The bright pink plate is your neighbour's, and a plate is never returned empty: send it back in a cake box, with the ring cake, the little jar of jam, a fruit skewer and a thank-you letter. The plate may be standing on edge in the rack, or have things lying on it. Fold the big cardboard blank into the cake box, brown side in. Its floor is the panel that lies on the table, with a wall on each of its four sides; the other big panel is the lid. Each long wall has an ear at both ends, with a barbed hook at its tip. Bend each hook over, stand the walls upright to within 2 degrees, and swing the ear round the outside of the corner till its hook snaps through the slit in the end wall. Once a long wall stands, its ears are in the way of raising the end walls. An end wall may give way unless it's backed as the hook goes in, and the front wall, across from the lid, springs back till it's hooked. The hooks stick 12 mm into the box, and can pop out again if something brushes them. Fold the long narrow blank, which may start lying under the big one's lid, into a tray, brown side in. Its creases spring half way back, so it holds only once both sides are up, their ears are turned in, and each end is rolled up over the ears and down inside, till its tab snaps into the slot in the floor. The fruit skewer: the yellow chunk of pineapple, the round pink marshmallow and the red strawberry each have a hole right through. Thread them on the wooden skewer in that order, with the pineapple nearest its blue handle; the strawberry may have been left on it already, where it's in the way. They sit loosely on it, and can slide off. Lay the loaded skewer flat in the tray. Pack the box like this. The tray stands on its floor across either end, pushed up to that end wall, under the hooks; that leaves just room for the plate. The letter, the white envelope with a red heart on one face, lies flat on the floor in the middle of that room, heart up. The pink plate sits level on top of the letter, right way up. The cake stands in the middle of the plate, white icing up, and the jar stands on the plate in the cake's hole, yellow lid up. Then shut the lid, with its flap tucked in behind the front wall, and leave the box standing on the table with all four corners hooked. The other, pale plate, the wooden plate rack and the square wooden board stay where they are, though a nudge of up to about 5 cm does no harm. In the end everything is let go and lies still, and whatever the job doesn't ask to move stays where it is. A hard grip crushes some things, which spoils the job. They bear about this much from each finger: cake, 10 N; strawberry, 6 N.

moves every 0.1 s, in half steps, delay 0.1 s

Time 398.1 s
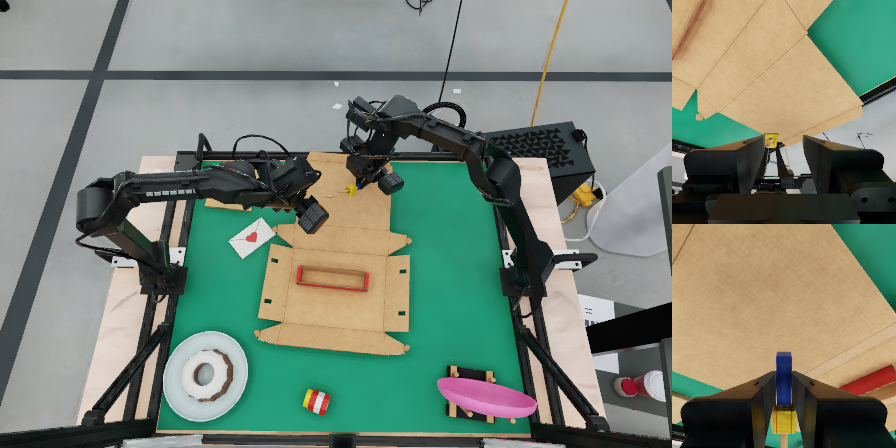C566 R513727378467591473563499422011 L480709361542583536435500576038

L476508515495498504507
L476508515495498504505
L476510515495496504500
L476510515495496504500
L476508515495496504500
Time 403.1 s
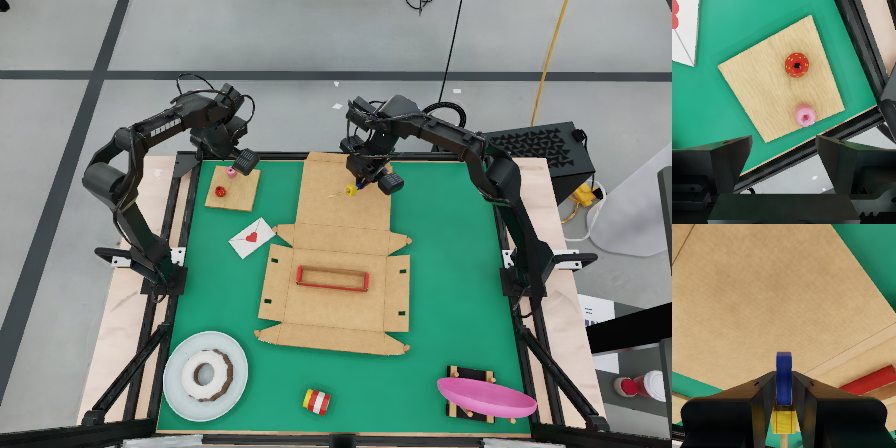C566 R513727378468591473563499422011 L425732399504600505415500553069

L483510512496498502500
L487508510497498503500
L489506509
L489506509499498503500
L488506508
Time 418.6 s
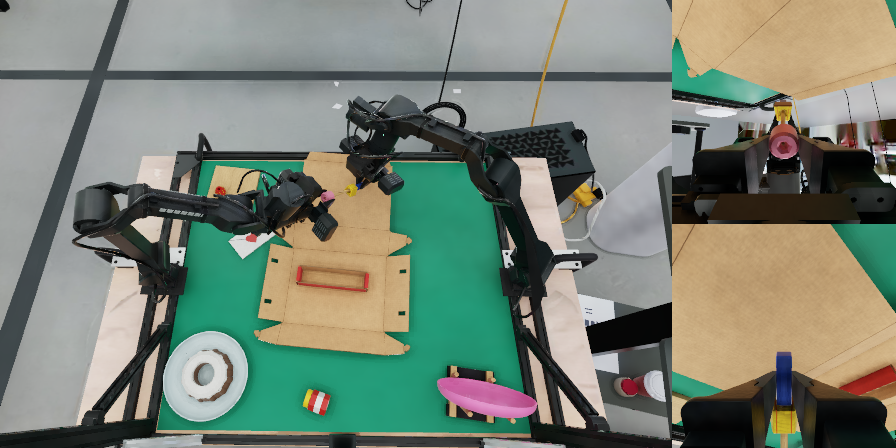C566 R513727378468591473563499422011 L493712364567550555437500578028

L503502501
hold
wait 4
L509504505
L514510511
L515512515
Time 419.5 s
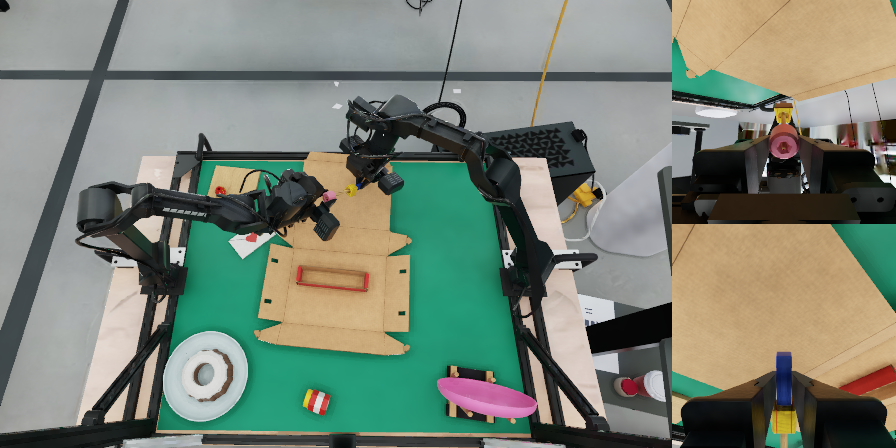C566 R513727378468591473563499422011 L495713365567550554437500578028

L516510512
L510506509500500500514
L503500503502500499514
L500500500500500500510
hold
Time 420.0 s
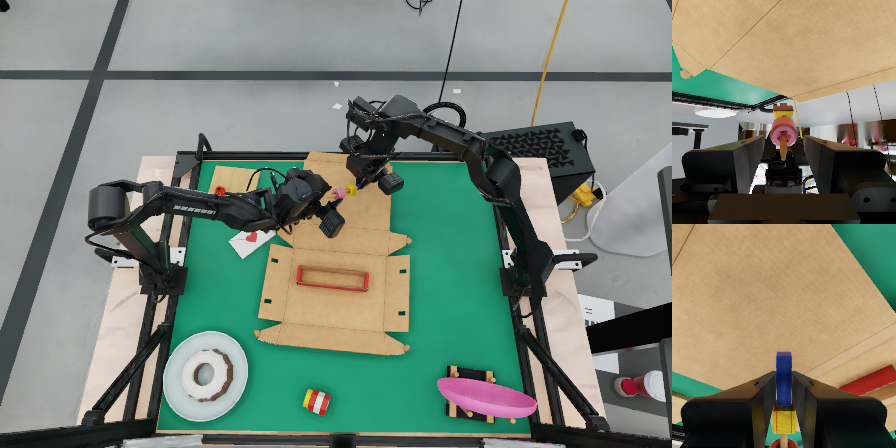C566 R513727378468591473563499422011 L497714367568549555437500578041

hold
hold
hold
L491494495
L484490488
L480486485
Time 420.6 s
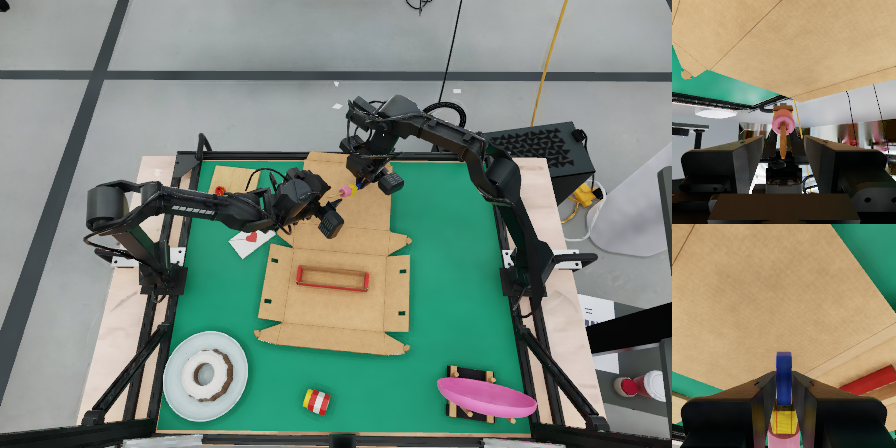C566 R513727378468591473563499422011 L496713366568550554437500578041

L479486483
L479486483
L477484484
L478486486
L478486486
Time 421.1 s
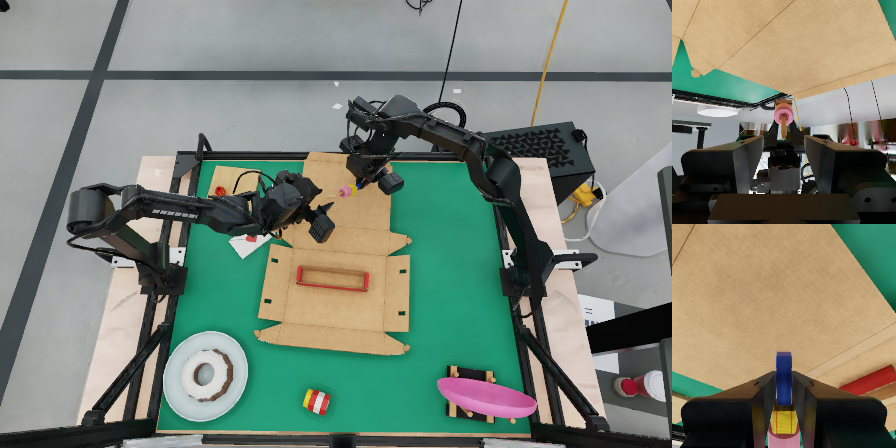C566 R513727378468591473563499422011 L491710361568550554437500578041

L476488486499498503500
L474490490
L480496494497498503500
L478502501495498504500
L475506507492496506500
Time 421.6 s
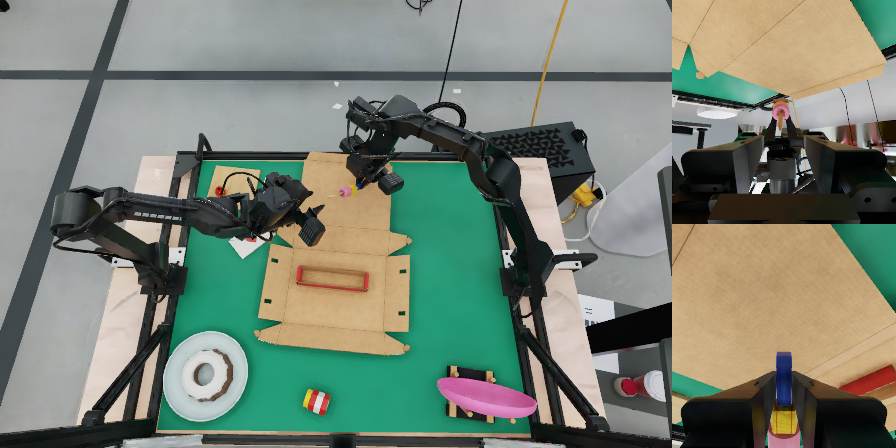C566 R513727378468591473563499422011 L485708359566552554437500577041

L470508511492496506500
L472510510492496506500
L474508510492496506500
L479506507494496505500
L479506507494498505507
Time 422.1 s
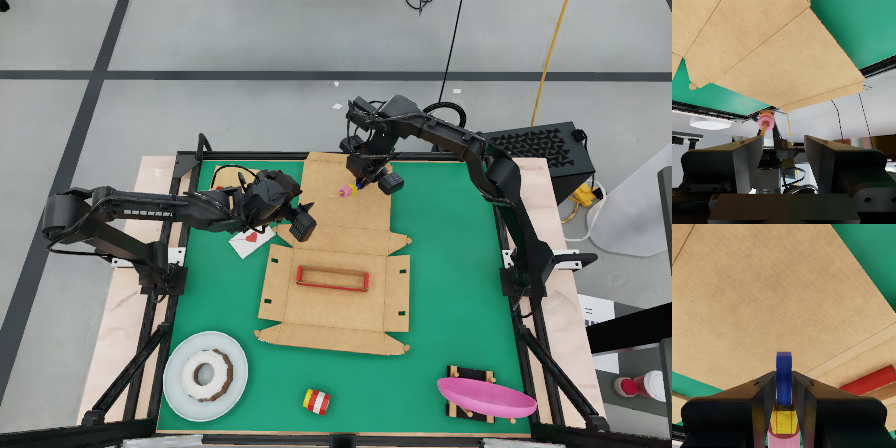C566 R513727378468591473563499422011 L478710362561559553434501575041

L477508508492498506507
L472512510492496508505
L472512510492496508500
L474510511492496506500
L474510511490496507500
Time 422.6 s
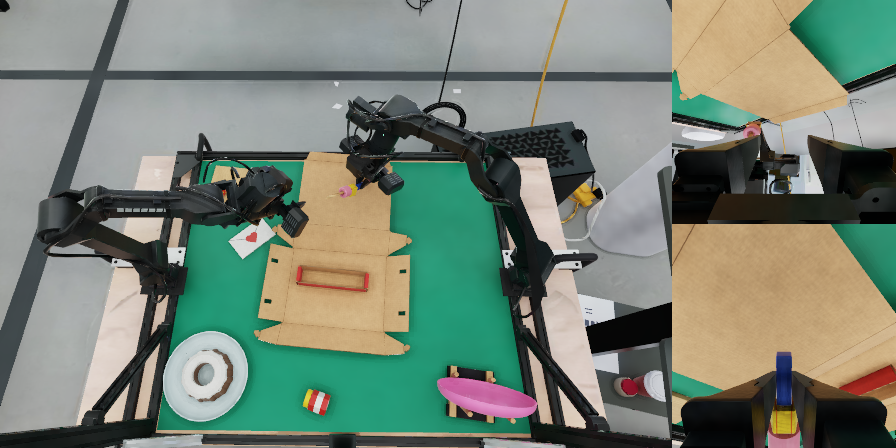C566 R513727378468591473563499422011 L472712364556566550432502573048

L472512510490496507500
L472510510492496506500
L474510511492496506500
L474510510492496508500
L474510510492496508500
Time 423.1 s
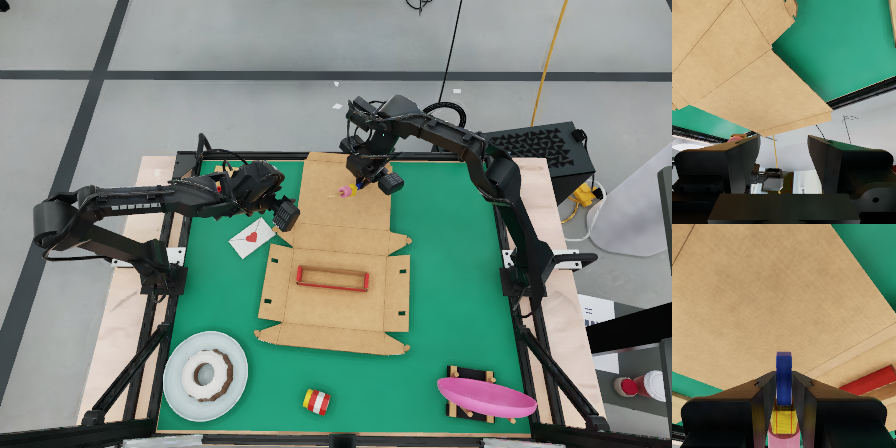C566 R513727378468591473563499422011 L466715367550573547429504570048

L473510512492496508500
L474508511492496506500
L474510510490496507500
L483506506493498503500
L484506507495498504508
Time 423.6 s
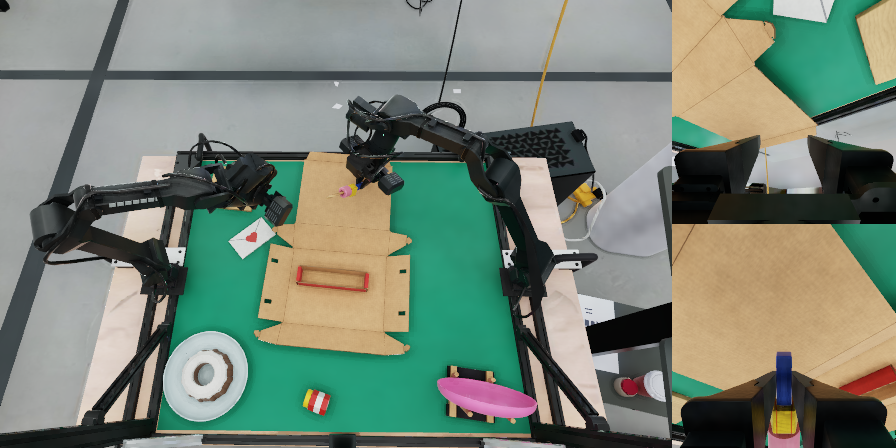C566 R513727378468591473563499422011 L459717369544579543426505567048

L478508510494498505508
L473510512492496508500
L472510510492496508500
L475508509492496506500
L474510511492496506500
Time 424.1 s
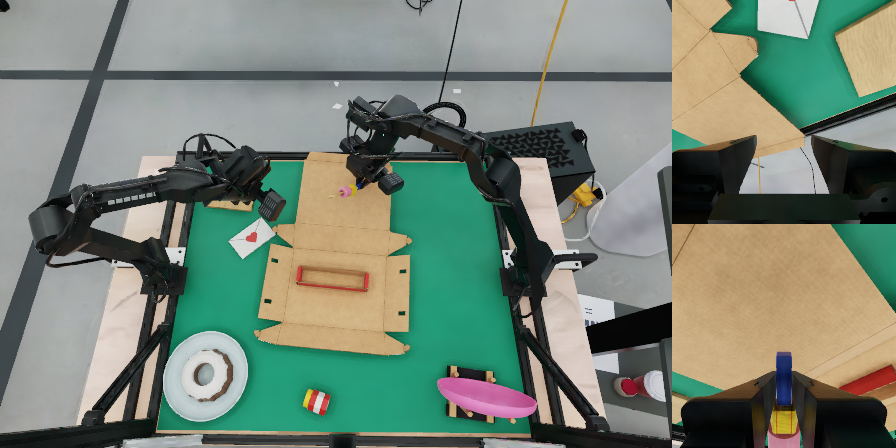C566 R513727378468591473563499422011 L453719372538583540424504565055

L474508510492496506500
L485506505495498504500
L484506507495498504500
L480508509494498505500
L473510512490496507500
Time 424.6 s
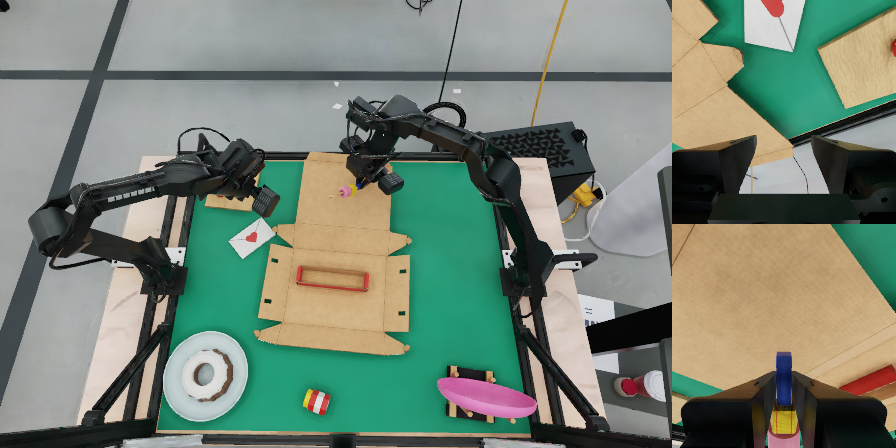C566 R513727378468591473563499422011 L448721374534587536422505562055

L474510510490496507500
L474510510492496506500
L474510510492498508500
L472510510491498509500
L484506507494498505500
